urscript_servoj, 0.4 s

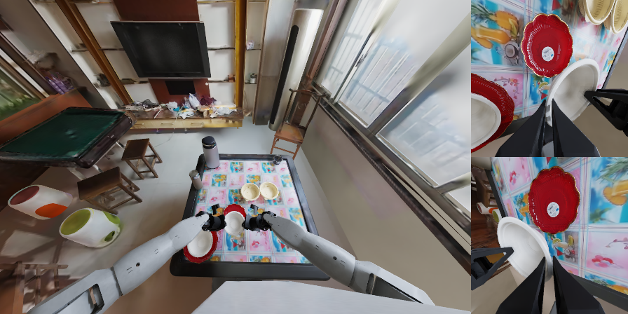R joints -10 -33 57 92 -106 -28 -36, 371 9 139, 10 53 -84, -14 -83 -54, 12. L joints 7 46 -53 -97 105 31 -32, 371 125 144, 12 -45 -88, 12 -88 47, 9. Torso joints -65. Base. Camera 156 60 1010, 66 0 -75, 0 -100 0
servoj([-0.1748, -0.5763, 0.9923, 1.6123, -1.8553, -0.4909, -0.6221]) # right
rq_move(220) # right
servoj([0.1220, 0.8005, -0.9200, -1.6931, 1.8393, 0.5464, -0.5522]) # left
rq_move(229) # left
set_torso([-0.065])
set_base([0.000, 0.000, 0.0000])

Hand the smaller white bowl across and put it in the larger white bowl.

servoj([-0.1748, -0.5763, 0.9936, 1.6125, -1.8553, -0.4909, -0.6221]) # right
rq_move(165) # right
servoj([0.1234, 0.7999, -0.9200, -1.6931, 1.8406, 0.5464, -0.5522]) # left
rq_move(255) # left
set_base([0.000, 0.000, 0.0005])
